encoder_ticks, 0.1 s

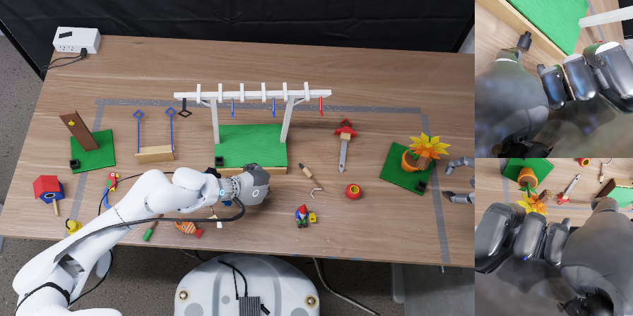R joints -132 -60 69 -112 15 15 27, 399 -423 280, 12 51 -85, -95 30 5, 42, tips -49 -140 237, -46 -189 237, -20 -146 137, 1 -146 132, 19 -154 122. L joints 34 44 45 -118 110 -47 -3, 465 8 62, 64 5 -76, 8 -100 0, 33, tips -35 149 233, -35 191 234, -8 146 136, 12 148 131, 31 153 121. Camera 26 25 1133, 43 2 -90, 5 -100 0
542,1369,2829,779,2215,2218,2351,42,-49,-140,237,-46,-189,237,-20,-146,137,1,-146,132,19,-154,122,2433,2545,2555,708,3298,1513,2015,33,-35,149,233,-35,191,234,-8,146,136,12,148,131,31,153,121

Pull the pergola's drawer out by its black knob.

542,1369,2829,779,2215,2218,2351,44,-49,-140,237,-46,-189,237,-20,-146,137,1,-146,132,19,-154,122,2415,2532,2575,755,3328,1526,2055,34,-35,149,233,-35,192,234,-8,146,136,12,148,131,31,153,121
